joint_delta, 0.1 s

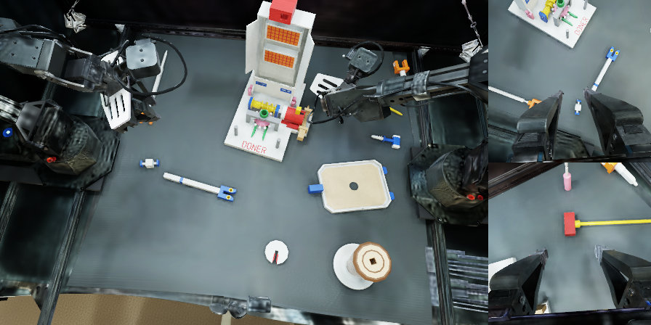R joints -15 13 31 -49 66 134, 218 -202 54, 64 -30 -70, -45 -89 -3, 66. L joints -4 -42 44 15 59 -29, 32 229 209, 18 -50 -85, -94 -35 0, 27. Camera -305 21 802, 38 2 -93, 9 -100 1

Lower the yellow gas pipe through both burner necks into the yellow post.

R489508507489485506471 L500500500500500500501
